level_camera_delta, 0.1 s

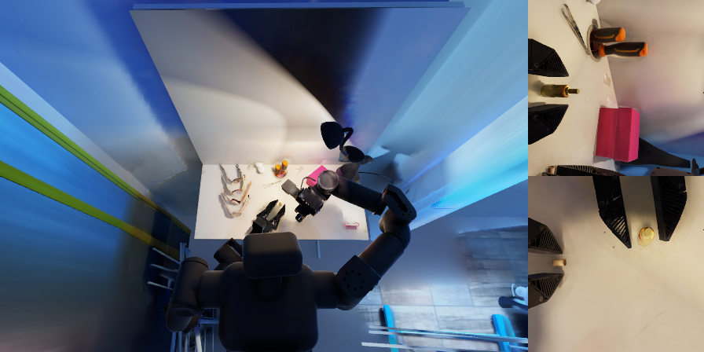R 158 1183 319, 0 100 0, 71 0 70, 22. L 58 1181 374, 56 22 80, 82 0 -58, 33. Camera 1198, -1 92 40, 100 1 0

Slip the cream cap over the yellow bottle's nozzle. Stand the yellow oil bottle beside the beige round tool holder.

R502502497500500500497 L500500500500500500496
